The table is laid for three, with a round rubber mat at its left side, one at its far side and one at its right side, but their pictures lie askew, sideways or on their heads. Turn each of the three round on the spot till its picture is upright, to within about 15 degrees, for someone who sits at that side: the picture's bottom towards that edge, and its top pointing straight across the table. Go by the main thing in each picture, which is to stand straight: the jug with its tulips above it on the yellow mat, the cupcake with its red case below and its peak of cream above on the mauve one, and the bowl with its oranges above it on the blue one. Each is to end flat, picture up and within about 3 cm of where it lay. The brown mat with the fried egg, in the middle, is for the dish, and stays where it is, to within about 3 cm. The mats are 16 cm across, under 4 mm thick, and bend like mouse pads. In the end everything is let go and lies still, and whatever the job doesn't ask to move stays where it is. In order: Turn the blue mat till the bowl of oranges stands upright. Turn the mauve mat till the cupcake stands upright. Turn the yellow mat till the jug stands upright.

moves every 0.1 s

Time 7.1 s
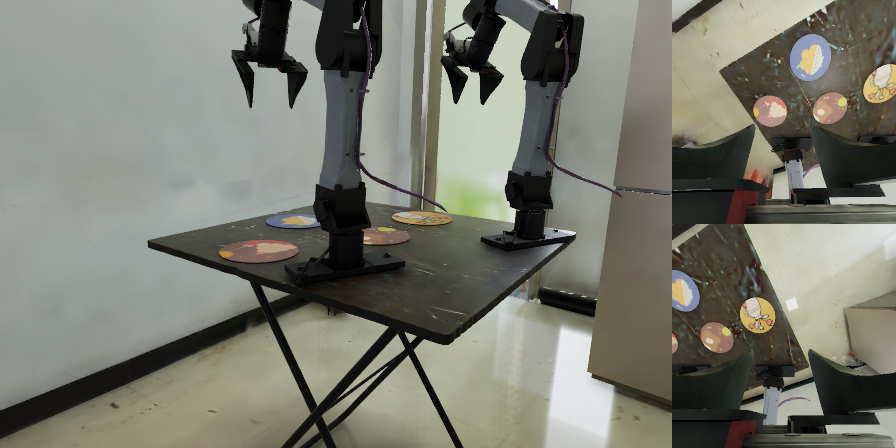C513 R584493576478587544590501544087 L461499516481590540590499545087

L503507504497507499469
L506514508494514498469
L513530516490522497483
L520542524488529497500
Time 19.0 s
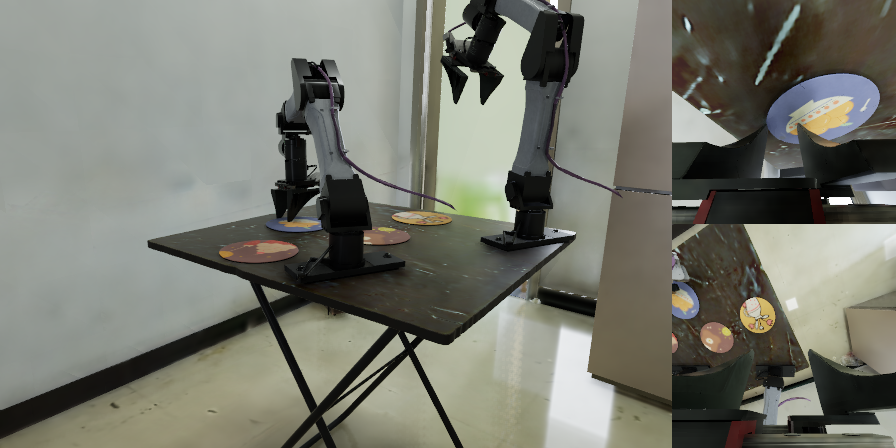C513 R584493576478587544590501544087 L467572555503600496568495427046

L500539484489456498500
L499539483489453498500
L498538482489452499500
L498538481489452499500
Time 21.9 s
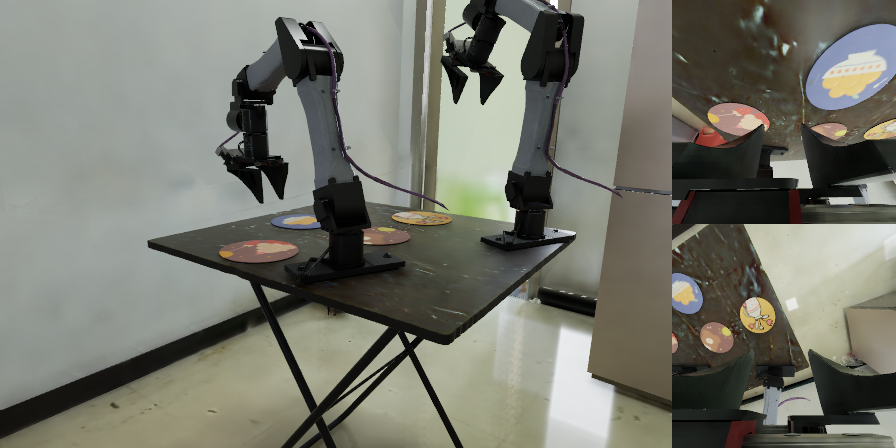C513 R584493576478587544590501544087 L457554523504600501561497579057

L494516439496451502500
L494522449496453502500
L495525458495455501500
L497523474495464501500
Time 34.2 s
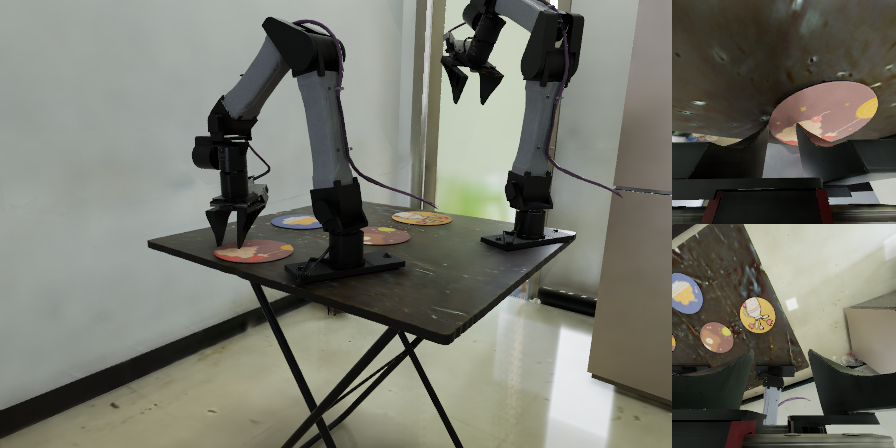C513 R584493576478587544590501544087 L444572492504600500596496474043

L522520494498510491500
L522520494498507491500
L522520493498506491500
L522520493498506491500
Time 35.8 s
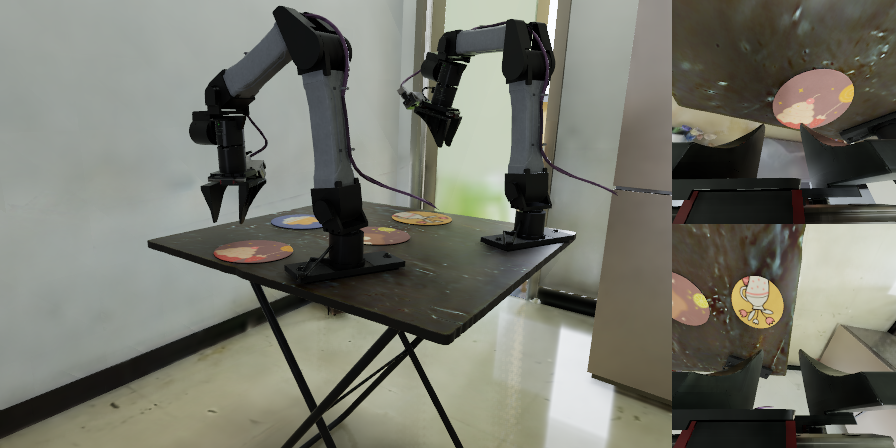C513 R567525581479597512553501585056 L444556495504600503598497479056

R466566504493469490500 L519436522514480500500
R469567505495468489500 L523436524514479499500
R472568505496468487500 L527437526514480498500
R478562504497469486500 L529437527514480498500
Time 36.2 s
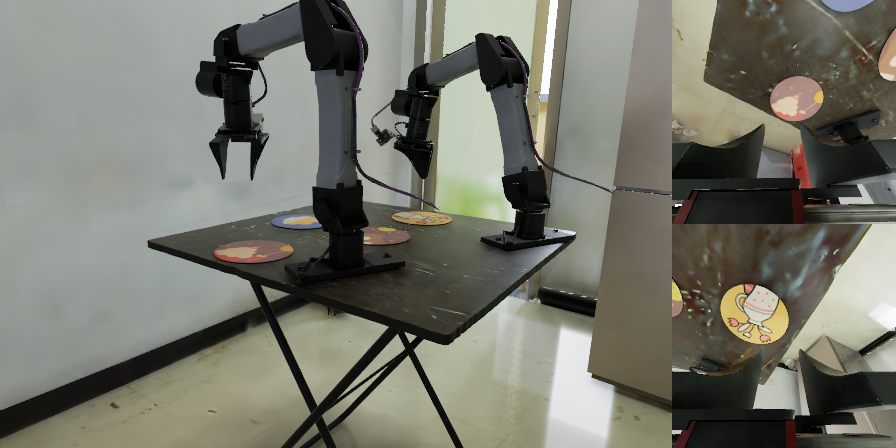C513 R555547584488599501523502597056 L448534502500599517600500499056

R482556503498470486500 L530437527513479498500
R490542503499474488500 L530438527514478499500
R494532503500478490500 L530439527514476500500
R498518502500485494500 L529445523514476500500
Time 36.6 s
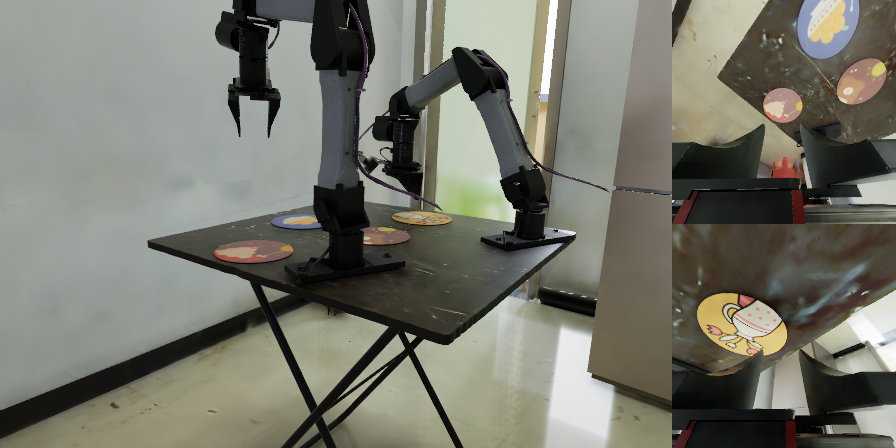C513 R550560585500600497499503600056 L455512511492595531598501520056

R499510501500491496500 L526451519513476500500
R500506500500495498500 L520465511510477500500
R499505499500497498500 L514475506508479501500
R499506498 L509488500503485500500
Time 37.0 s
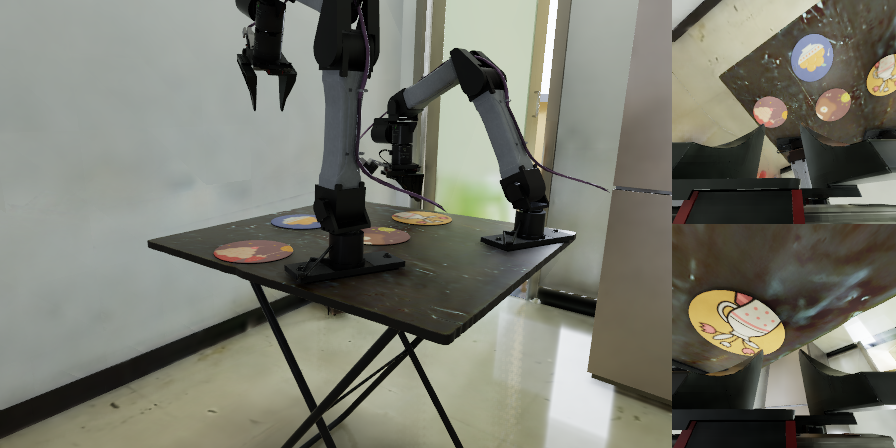C513 R550561585502600498494502600056 L460500517484590541592498539056

R498506498 L505495498501491500500
R498505497 L503499498499495500500
R500504498 L503500498
R500502499 L503500498
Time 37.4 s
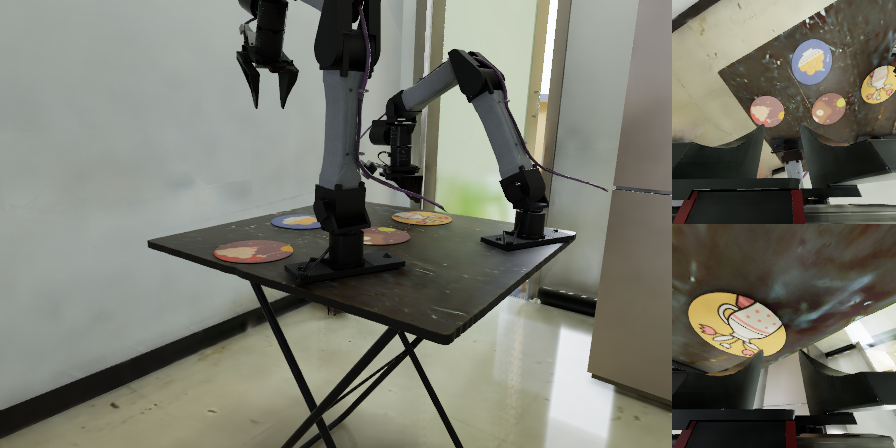C513 R550562585503600498493502600056 L460499517482590541589497545056

L503500498
L502499498
L502499497
L501499498
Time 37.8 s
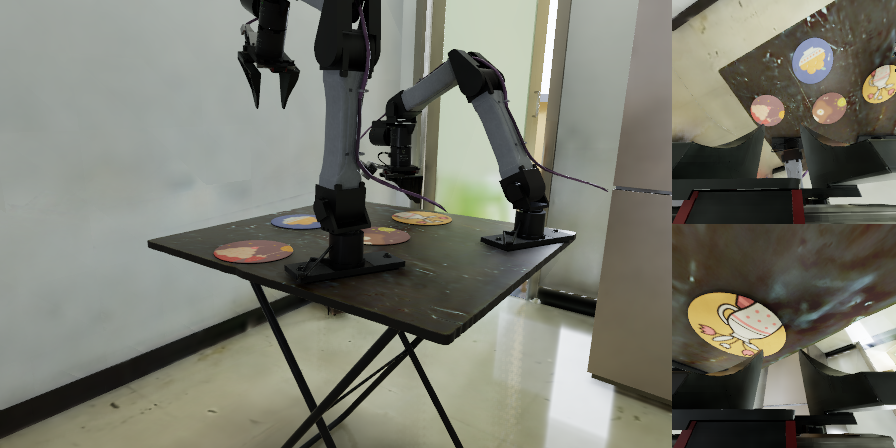C513 R550562585503600498493502600056 L460499516482590540589498545056

hold
hold
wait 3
R502509496
R505517492
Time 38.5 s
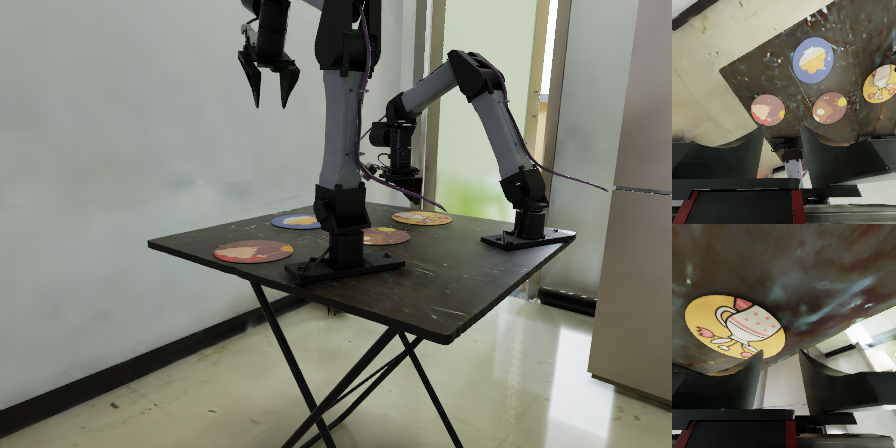C513 R550564584503600498493502600056 L460499516481590540589499545056

R506518491
R503513494
R499507500
R499505500
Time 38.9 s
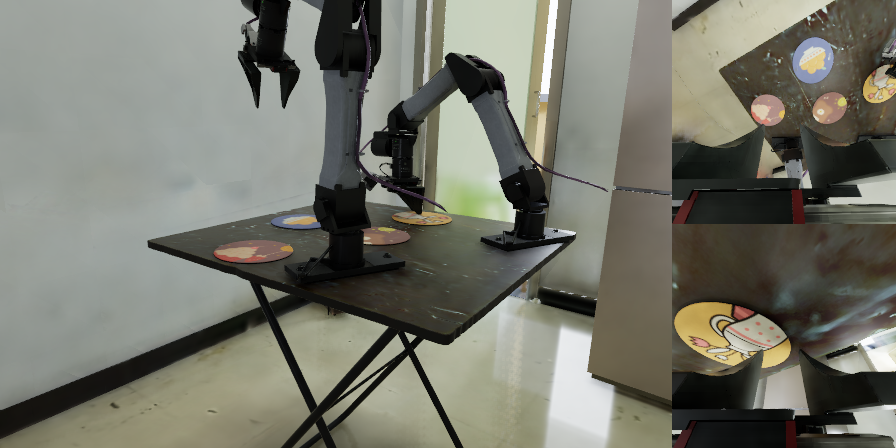C513 R551570583503600498492502600056 L460499516481590540589499545056

R501511496498500500500
R503518492495500499500
R504525489493500498500
R506532485491500497500
R506532484491500497495
R506531482491500497495
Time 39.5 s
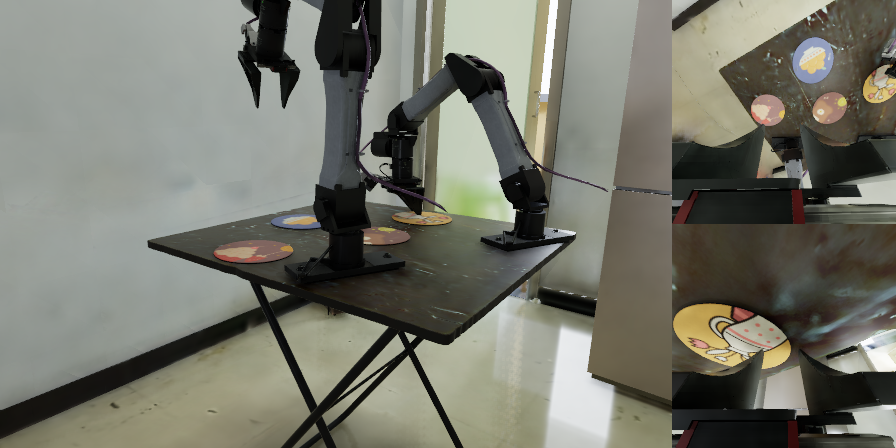C513 R551570583503600498492502600054 L460499516481590540589499545056

R506531480490500497494
R506531479490500498494
R506530480490500498494
R505530482491501498494
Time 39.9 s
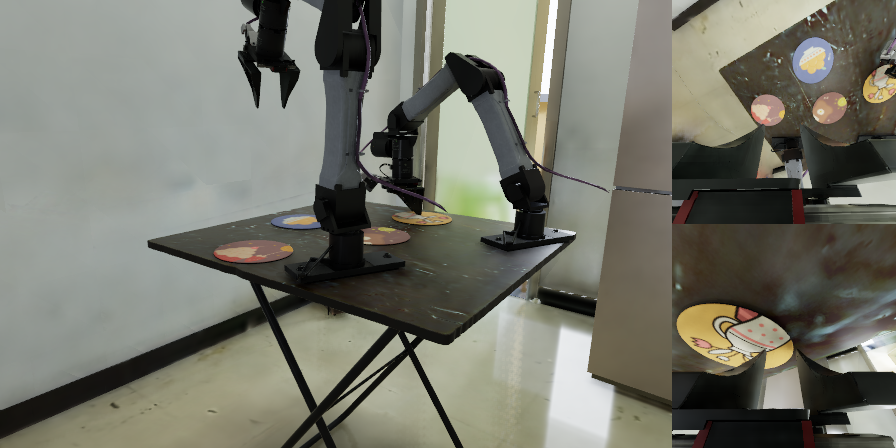C513 R551570582503600498492503600046 L460499516481590540589499545056

R507529485491509498494
R508529487492516497494
R513530488492530496494
R515530489493542496494
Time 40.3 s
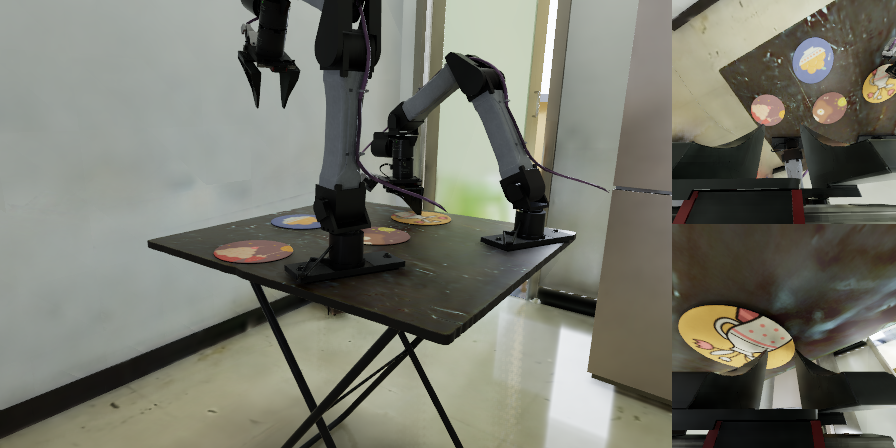C513 R552570581504600498505501600042 L460499516481590540589499545056

R518530489493552496495
R520530489493556495495
R520530488493550495507
R519530488493542494500
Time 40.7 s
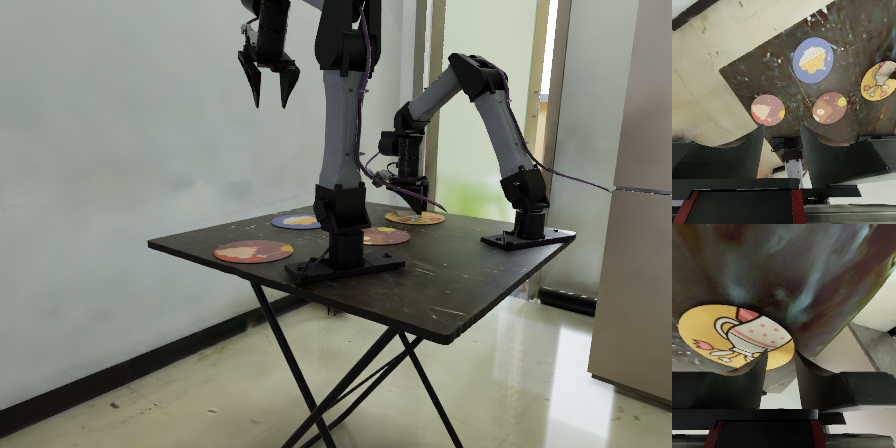C513 R556570582502600498550501587042 L460499516481590540589499545056

R516530487493528494500
R513530487493518495500
R507513494496511498515
R501495500499508502515
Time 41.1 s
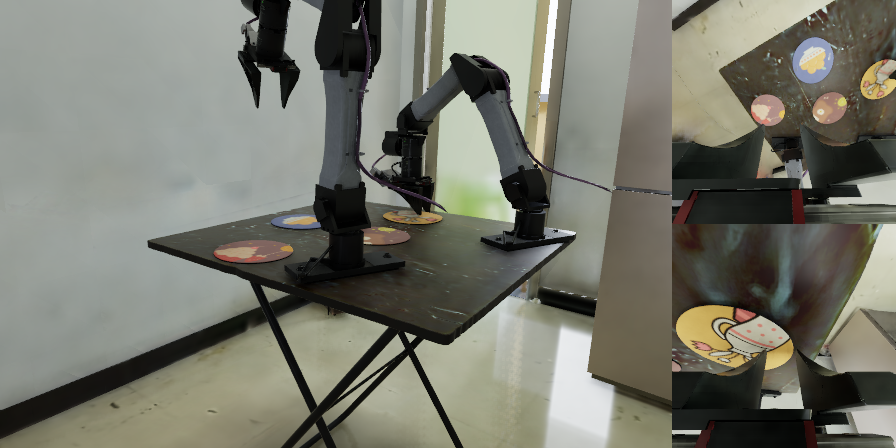C513 R558570582502600498563500578050 L460499516481590540589499545056

R502488500498506502510
R501480499498505502500
R497474498499503502500
R491470501502502504500
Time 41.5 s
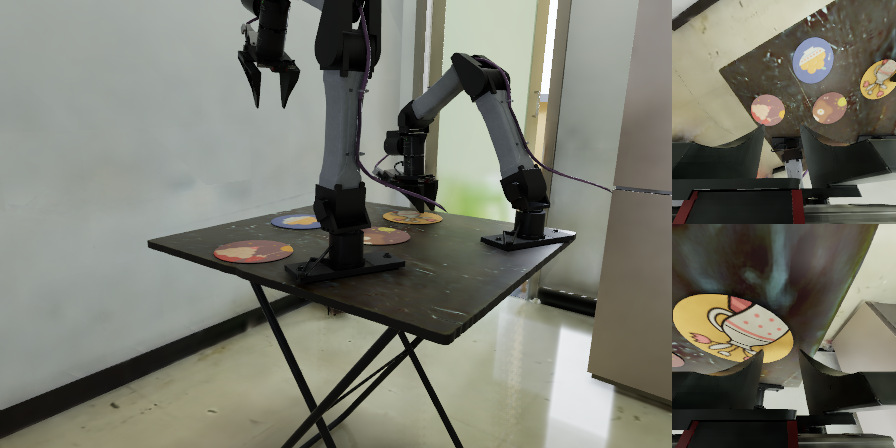C513 R560568580505600494565502576055 L460499516481590540589499545056

R481464491504500504500
R472458478505497504500
R459462464507495504500
R453470456508496504500
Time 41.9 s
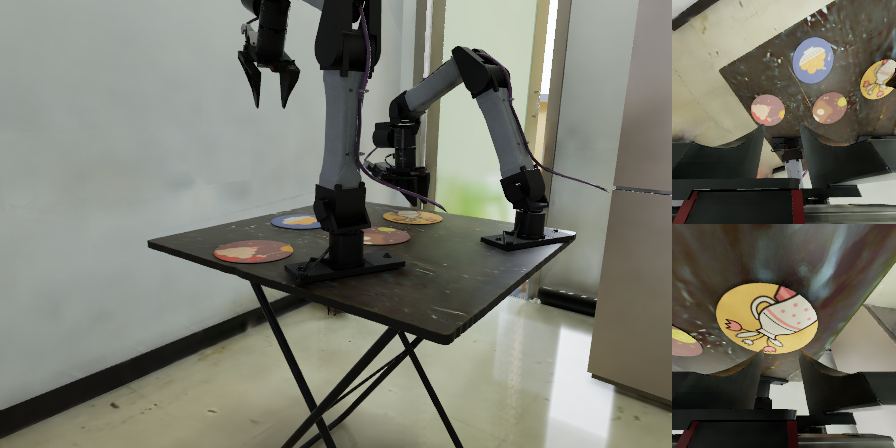C513 R550561571505600495559501581055 L460499516481590540589499545056

R460486456507498503500
R470500459505499501500
R482505474504501501500
R489505485504502501500
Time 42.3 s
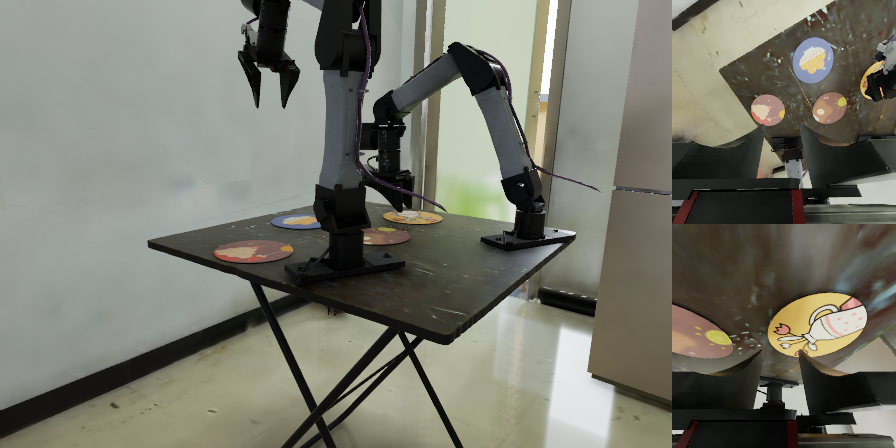C513 R540563557505600498553499585055 L460499516481590540589499545056

R495500495504503501500
R498496499503503501500
R499494502503503501500
R499494502502503502500
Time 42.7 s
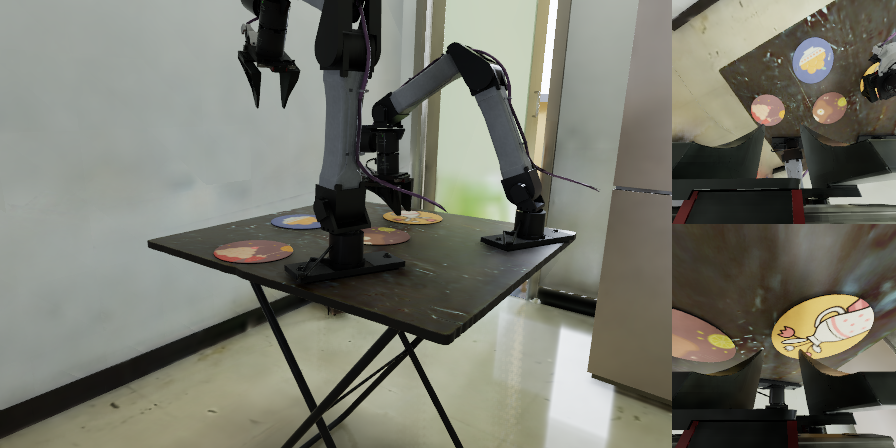C513 R539564556506600500554497584055 L460499516481590540589499545056

R499494502502502502500
R499494502502502502500
R499494501
R499494502
